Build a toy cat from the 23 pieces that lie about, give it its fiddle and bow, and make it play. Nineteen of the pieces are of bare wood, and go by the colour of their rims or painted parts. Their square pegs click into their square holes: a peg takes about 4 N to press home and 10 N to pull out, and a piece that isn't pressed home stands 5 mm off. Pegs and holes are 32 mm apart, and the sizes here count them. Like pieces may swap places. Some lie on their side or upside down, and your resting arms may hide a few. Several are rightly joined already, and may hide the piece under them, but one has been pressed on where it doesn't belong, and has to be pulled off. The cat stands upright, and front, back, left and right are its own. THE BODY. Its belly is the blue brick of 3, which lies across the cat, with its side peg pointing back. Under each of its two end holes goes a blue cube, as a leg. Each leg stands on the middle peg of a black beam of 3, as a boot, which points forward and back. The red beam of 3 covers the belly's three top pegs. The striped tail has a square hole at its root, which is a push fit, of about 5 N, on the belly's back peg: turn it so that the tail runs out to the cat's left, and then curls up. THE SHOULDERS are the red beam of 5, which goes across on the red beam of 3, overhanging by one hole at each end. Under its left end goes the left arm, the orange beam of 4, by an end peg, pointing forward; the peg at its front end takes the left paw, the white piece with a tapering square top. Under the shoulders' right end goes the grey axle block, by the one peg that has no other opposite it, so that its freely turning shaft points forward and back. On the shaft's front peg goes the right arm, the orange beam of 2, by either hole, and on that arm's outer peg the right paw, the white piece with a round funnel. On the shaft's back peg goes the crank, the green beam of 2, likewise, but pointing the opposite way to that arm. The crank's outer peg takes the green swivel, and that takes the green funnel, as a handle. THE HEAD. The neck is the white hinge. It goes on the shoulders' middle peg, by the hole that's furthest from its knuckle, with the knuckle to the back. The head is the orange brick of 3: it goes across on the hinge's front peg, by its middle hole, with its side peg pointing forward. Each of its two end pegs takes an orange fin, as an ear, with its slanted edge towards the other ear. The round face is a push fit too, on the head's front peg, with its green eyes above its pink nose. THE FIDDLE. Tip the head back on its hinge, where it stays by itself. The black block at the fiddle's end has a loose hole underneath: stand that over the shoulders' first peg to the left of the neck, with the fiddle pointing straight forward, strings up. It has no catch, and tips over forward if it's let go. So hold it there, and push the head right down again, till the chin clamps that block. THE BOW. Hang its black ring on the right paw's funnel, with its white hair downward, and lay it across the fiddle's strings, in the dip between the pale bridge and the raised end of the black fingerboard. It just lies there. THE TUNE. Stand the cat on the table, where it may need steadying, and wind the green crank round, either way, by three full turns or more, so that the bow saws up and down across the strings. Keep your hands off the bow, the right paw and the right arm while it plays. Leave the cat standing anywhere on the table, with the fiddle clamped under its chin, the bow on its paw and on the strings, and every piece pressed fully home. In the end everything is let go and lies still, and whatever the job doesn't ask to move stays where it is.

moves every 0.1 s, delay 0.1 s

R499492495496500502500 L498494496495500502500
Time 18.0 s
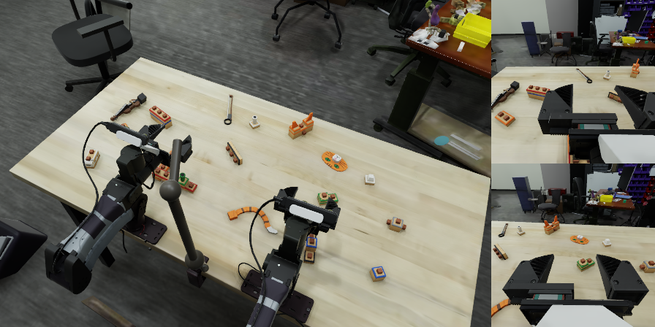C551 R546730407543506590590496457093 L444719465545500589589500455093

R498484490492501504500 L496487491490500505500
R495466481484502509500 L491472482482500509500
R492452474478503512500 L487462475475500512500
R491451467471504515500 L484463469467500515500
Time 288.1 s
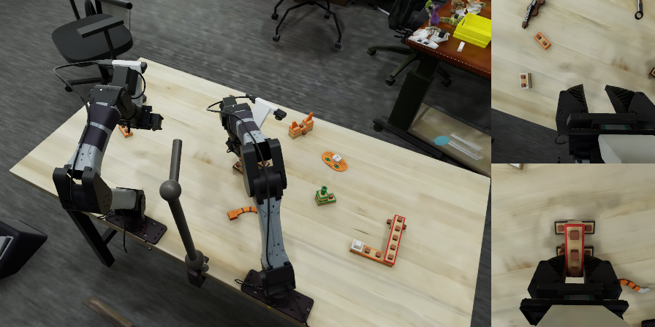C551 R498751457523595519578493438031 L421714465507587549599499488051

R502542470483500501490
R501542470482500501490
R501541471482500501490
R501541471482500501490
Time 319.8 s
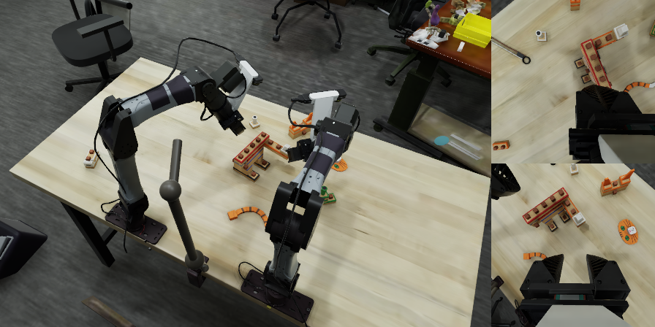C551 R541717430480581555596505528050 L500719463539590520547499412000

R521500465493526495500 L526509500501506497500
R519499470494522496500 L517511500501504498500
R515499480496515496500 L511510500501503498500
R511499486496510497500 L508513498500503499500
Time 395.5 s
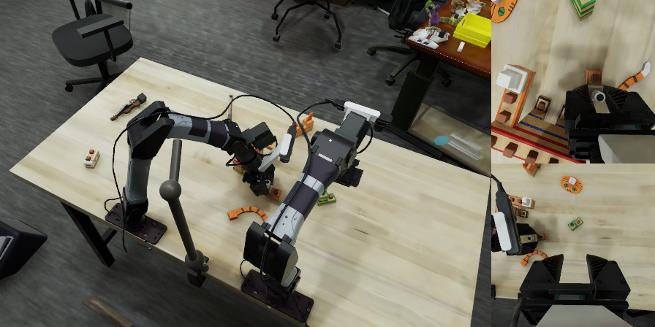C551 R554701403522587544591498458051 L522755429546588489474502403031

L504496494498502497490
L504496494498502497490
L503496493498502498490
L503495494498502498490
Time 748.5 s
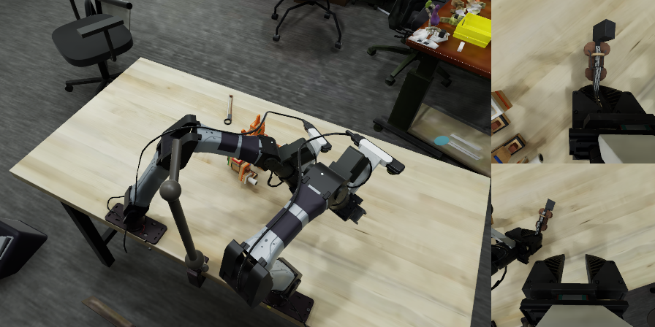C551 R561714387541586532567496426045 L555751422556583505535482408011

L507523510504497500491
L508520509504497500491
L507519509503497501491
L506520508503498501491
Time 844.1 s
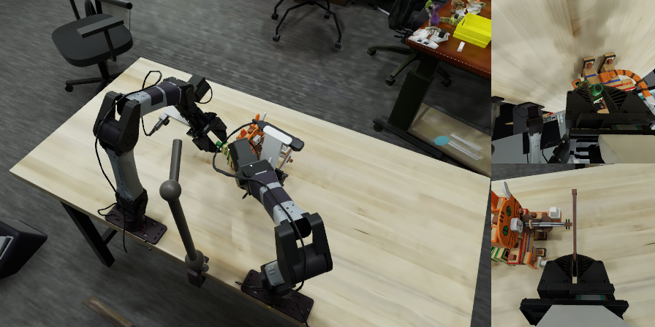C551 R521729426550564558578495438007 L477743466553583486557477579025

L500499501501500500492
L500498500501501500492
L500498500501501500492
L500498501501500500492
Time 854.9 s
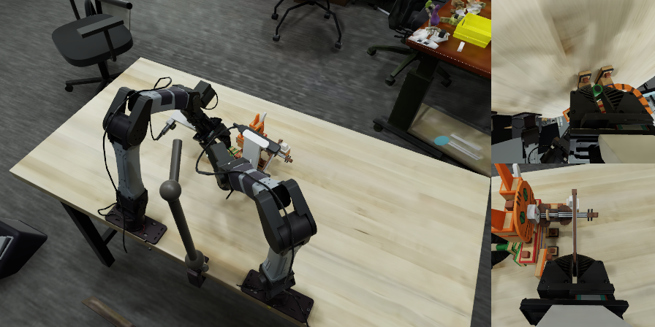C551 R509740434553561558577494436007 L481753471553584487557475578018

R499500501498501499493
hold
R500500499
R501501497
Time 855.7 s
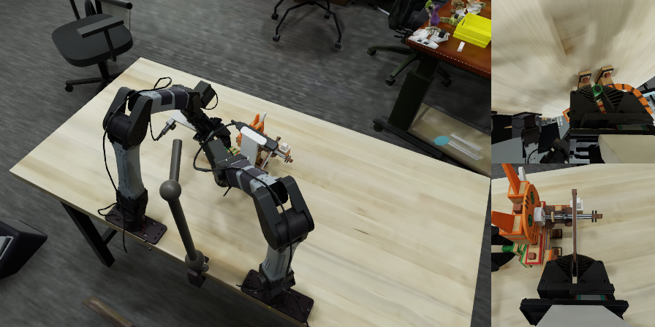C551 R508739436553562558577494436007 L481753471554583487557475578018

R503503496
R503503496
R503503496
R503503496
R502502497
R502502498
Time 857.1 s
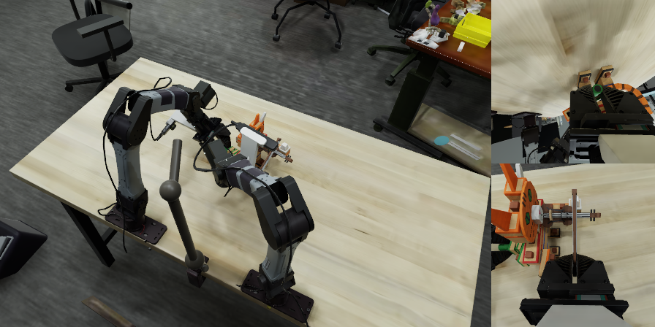C551 R508739435554562557577492436007 L481753471554583487557476578018

R499502499
hold
R500502499
hold
R500502499
R500502498
R500502498
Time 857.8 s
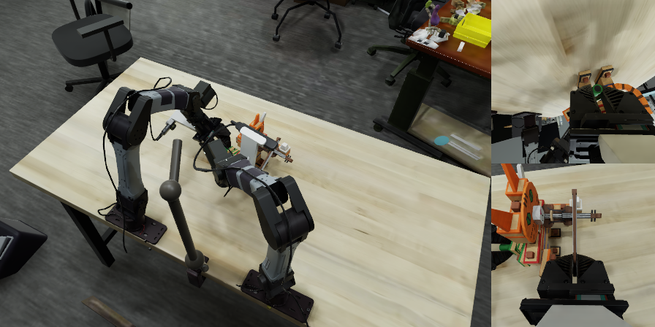C551 R508739435554562557577492436007 L481753471554583487557476578018

R500502498
R500502498
R500502498
R500502498
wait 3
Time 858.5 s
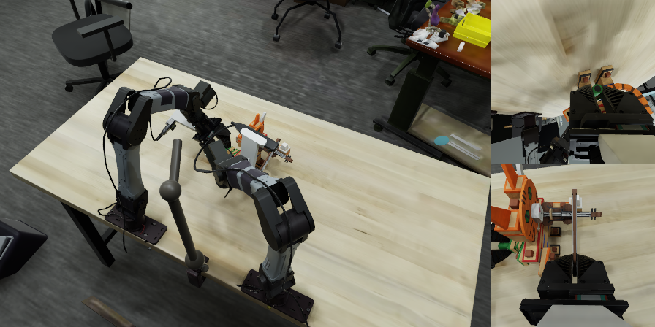C551 R508740435553562557577493437007 L481753471554583487557476578018

hold
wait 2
R499500501501499501493
R498501502
R497500503
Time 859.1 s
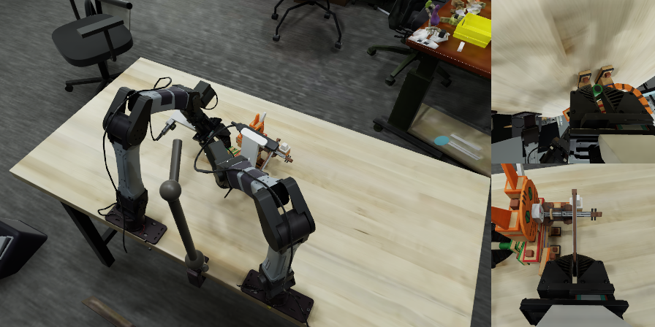C551 R508740435552563558578493437007 L481753471554583487557476578018

R496500505502499501493
R495500505502499502493
R494500506502499502493
R493500506502499502493
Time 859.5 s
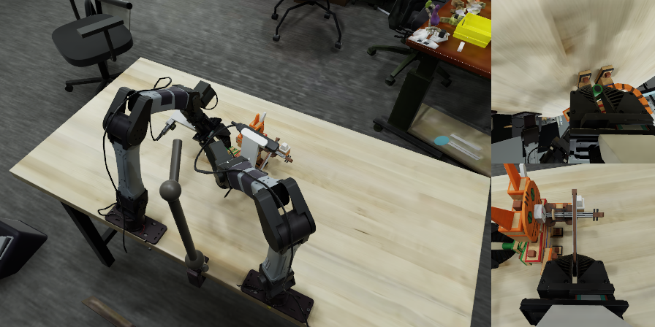C551 R507740436551562559578496438007 L481753471554583487557476578018

R492500506502499502493
R493501505
R494501504
R495501504
R495501504
R495501504
R495501504
R495501504
R496501504
R496500504
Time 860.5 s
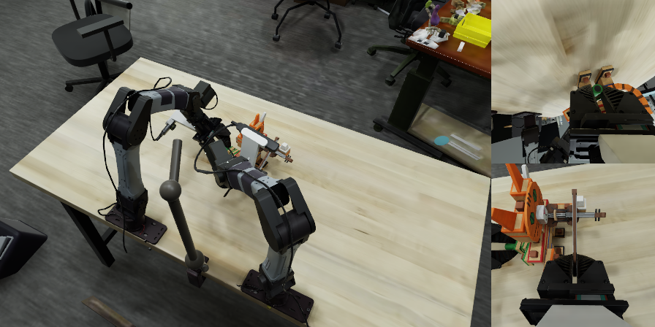C551 R506740436550562560578497438007 L481753471554583487557476578018

R496500504
R496500504
R496500503
R497500503
R499500502
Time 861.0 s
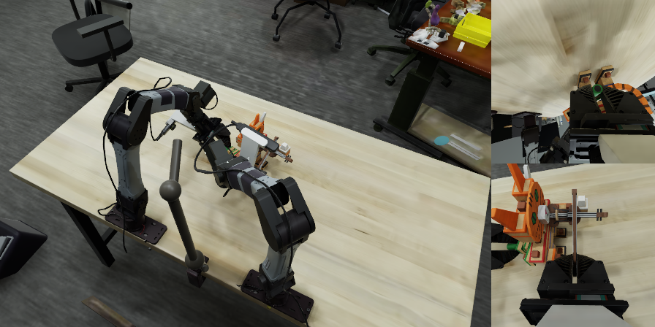C551 R506740437549562561579498438007 L481753471554583487557476578018

hold
hold
hold
hold
hold
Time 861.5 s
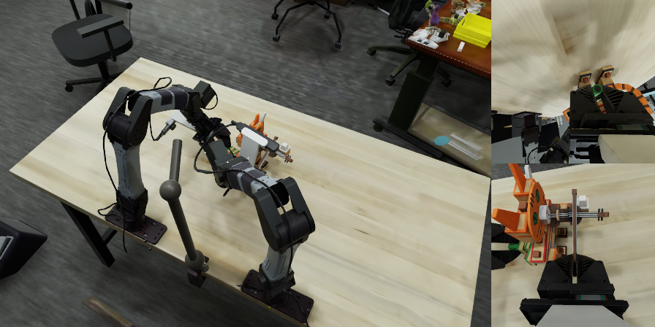C551 R505740437549563561579499438007 L481753471554583487557476578018

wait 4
R500498500
R500498500
R498498502
R495498503499500499494
R493498505499501498494
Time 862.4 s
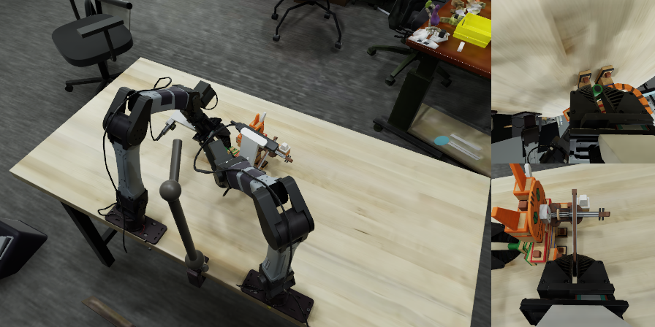C551 R505740438549563561579498439007 L481753471554583487557476578018

R492497505499501498494
R493498504498501497494
R495498502498501497494
R498499500497501498494
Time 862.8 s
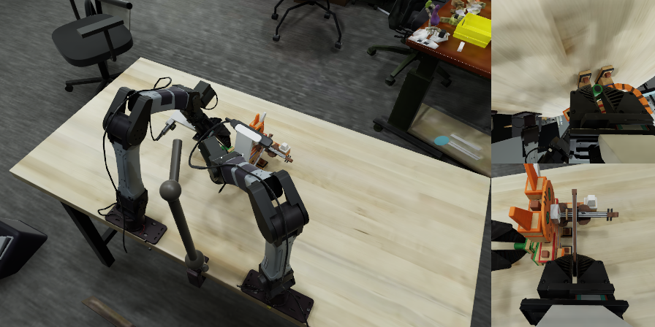C551 R502740441549563560579497439007 L481753471554583487557476578018

R501499498496501500494
R503501497494501502494
R503502498492501505494
R501505498490500507494
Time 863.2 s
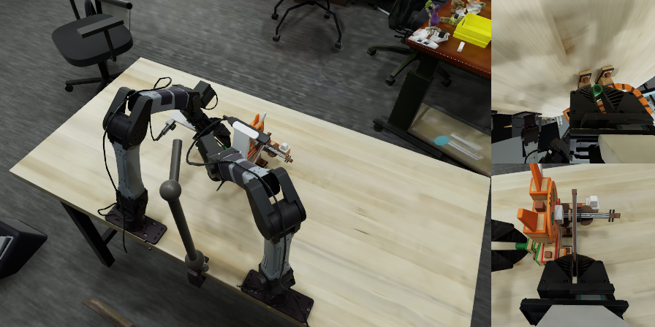C551 R501739441550564559579495439007 L481753471554583487557476578018

R501506498489500508494
R501506498489500508494
R500506497490500507494
R500505497493499506494
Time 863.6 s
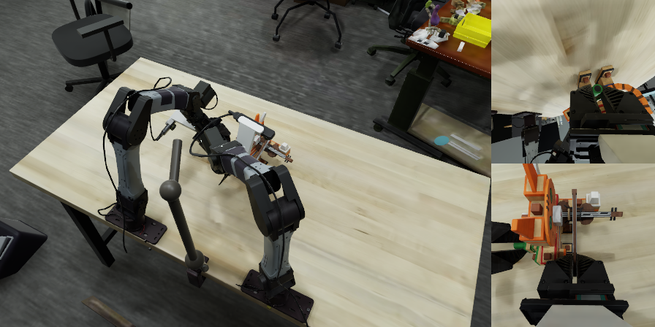C551 R501740442546572552579495439007 L481753471554583487557476578018

R500504497495499504494
R499503496496499503494
R499502497497499502494
R500501497497499501494
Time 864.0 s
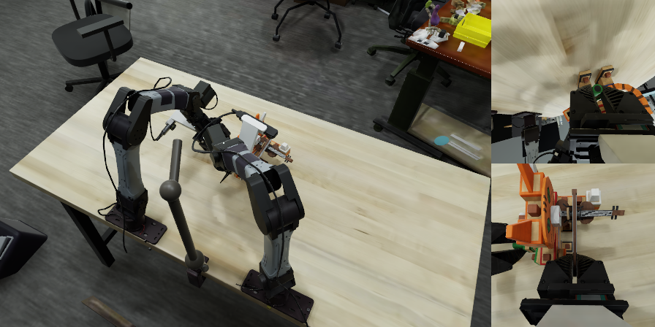C551 R501741442544575550579495438007 L481753471554583487557476578018

R500501497497499501494
R500501497497499501494
R500502497497499501494
R500502497497499501494
R500502497497499501494
R500502497497499501494
R500502497497499501494
R500501497
R500501498
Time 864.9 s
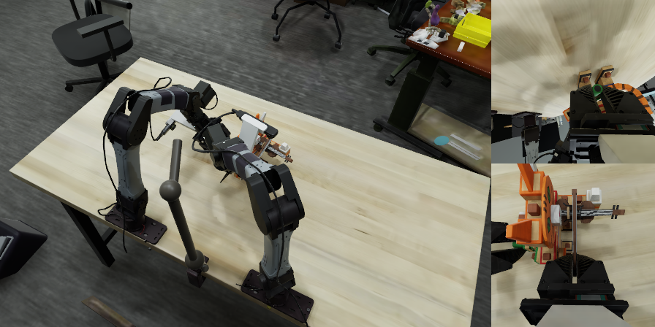C551 R501741441543576549579495439007 L481753471554583487557476578018

R500501498
hold
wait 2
R501500499500500500516
R501500499500500500516
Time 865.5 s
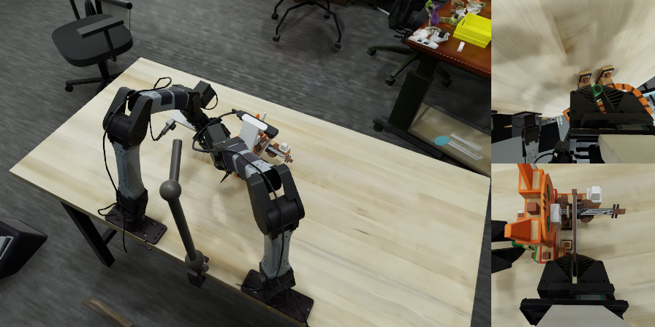C551 R501741441543576549579495439008 L481753471554583487557476578018

R501500499500500500513
hold
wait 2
R498491496
R496483493499499500500
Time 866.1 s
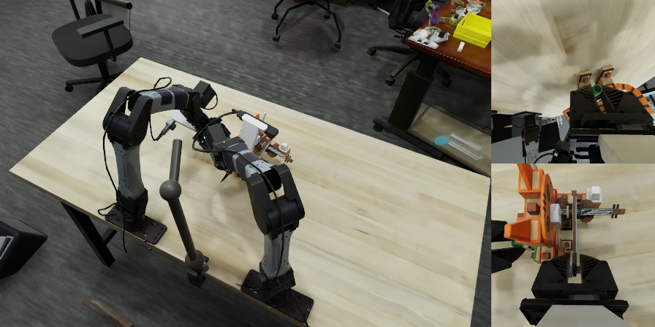C551 R501741441543576548579494439022 L481753471554583487557476578018

R493463491499498498500
R491446491500496498500
R492429496501497498500
R499421499501498497500
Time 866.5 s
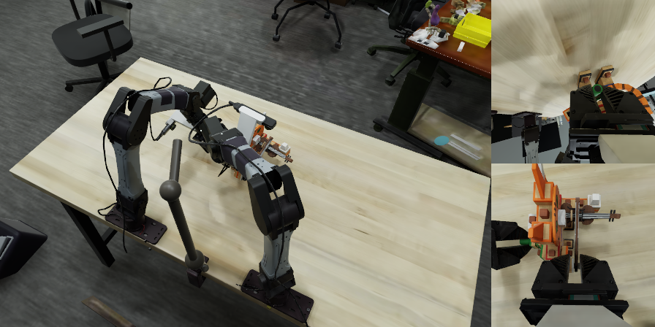C551 R498728441541576549581494441022 L481753471554583487557476578018

R505419505501500496500
R509427508499500494500
R512454522497501491500
R516475533497502489500
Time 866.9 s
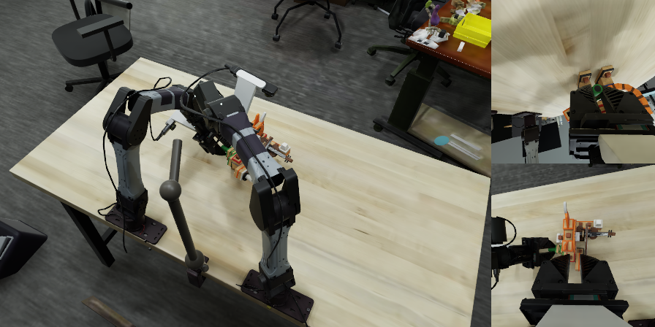C551 R496701447538573557582503442022 L481753471554583487557476578018

R517495539498502489509
R514504540499502491509
R511509531500502494514
R510510524502502496510
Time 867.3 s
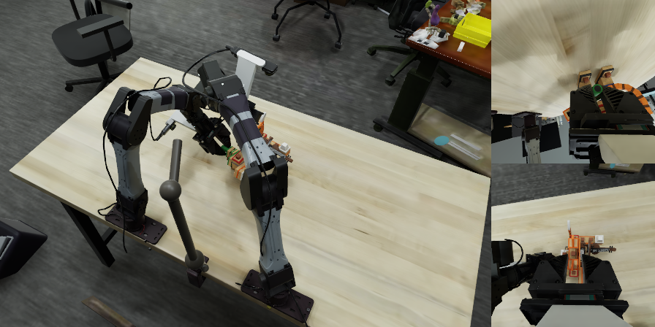C551 R500699461544571555580496440034 L481753471554583487557476578018

R508511516503502497505
R506511514504502498500
R505509511504501499500
R505503510504501499500
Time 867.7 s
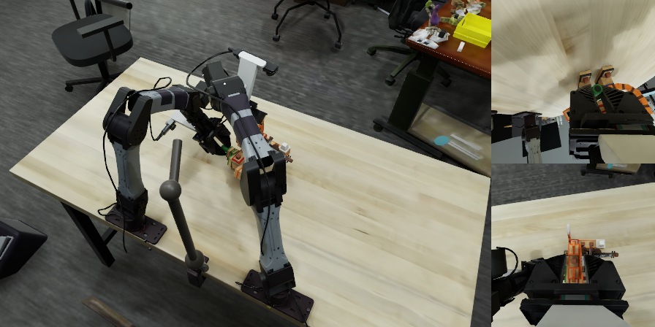C551 R502705464546572553579494440039 L481753471554583487557476578018

R504496507505501499500
R502491505505501500500
R501492503505501500500
R502493502504501500500
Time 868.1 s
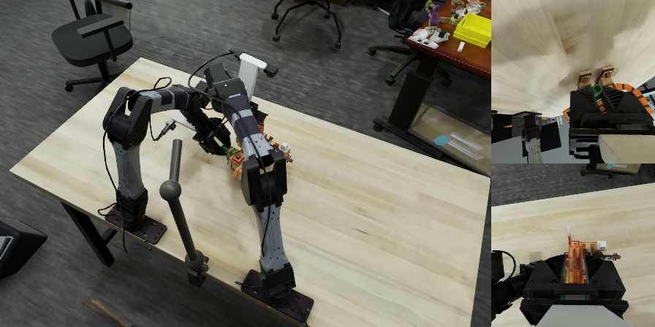C551 R503706466546571553579494439039 L481753471554583487557476578018

R502493502504501499500
R502493501504501499500
R502493501503501499500
R502493500503501499500
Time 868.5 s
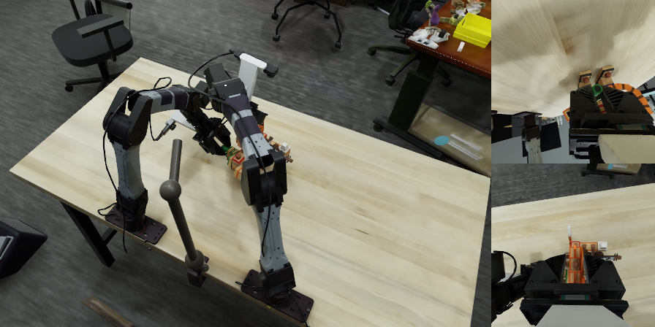C551 R502706466546571554579495439039 L481753471554583487557476578018

R502493500503501499500
R502493500503501499500
R502492500503501499500
R502493500503501499500
R502492500503501499500
R502492500503501499500
R502492500503501499500
R502493500503501499500
R502492500503501499500
R502493500503501499500
R502493500503501499500
R502493500503501499500
R502493500503501499500
R502493500503501499500
R502493500503501500500
R502494500
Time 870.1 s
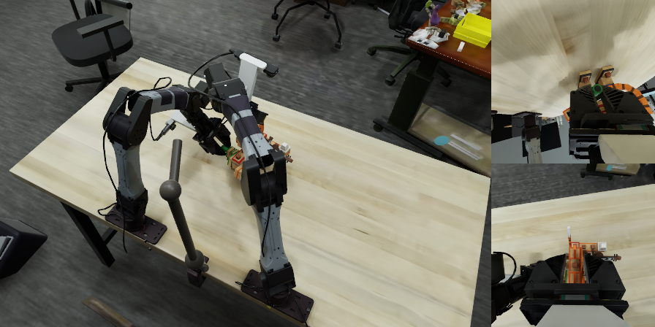C551 R503705466546570554579495439039 L481753471554583487557476578018

R501496500
hold
hold
hold
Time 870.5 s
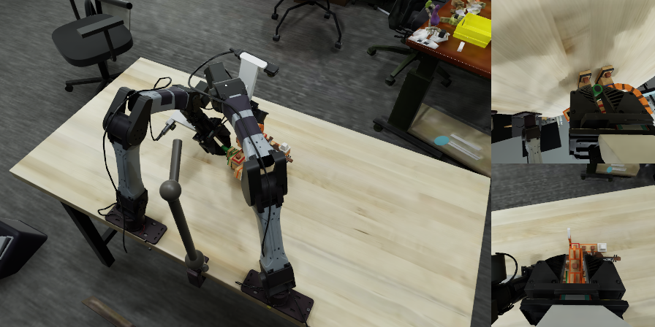C551 R503704466547569555579496439039 L481753471554583487557476578018

R502505503
R504511506
R505515509501500499500
R507516512
R506513512
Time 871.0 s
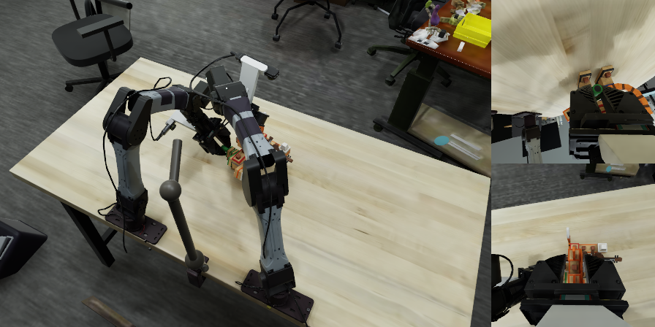C551 R504709467547569554579495438039 L481753471554583487557476578018

R505510512
R504508511
R503507509
R502506508
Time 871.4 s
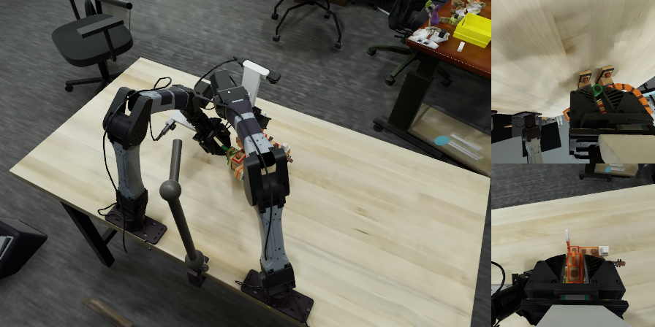C551 R506713470548569554578494438039 L481753471554583487557476578018

R501505507
R500502505
R500501503
R499501502
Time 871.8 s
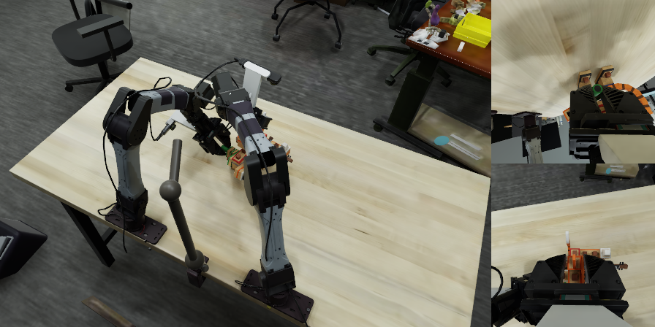C551 R507715471548568555578495438039 L481753471554583487557476578018

R500502501
R500501501500499501461
R500501501500499501461
R500500501500499501483
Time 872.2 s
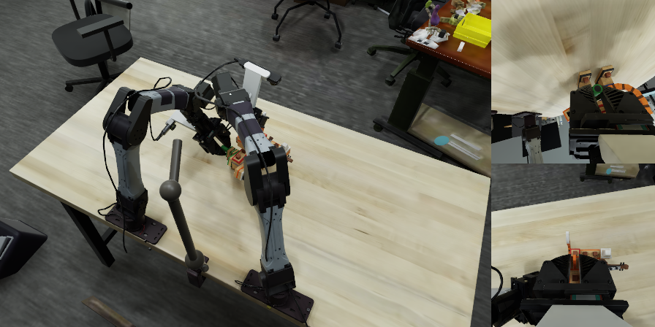C551 R507715471548568555578495438005 L481753471554583487557476578018

hold
hold
hold
hold
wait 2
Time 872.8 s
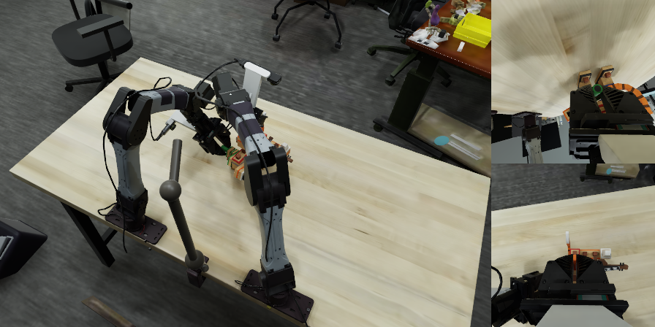C551 R507715471548568556579495438005 L481753471554583487557476578018

hold
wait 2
R498510497496499501496
R497520493492498501496
R496526491490498500496
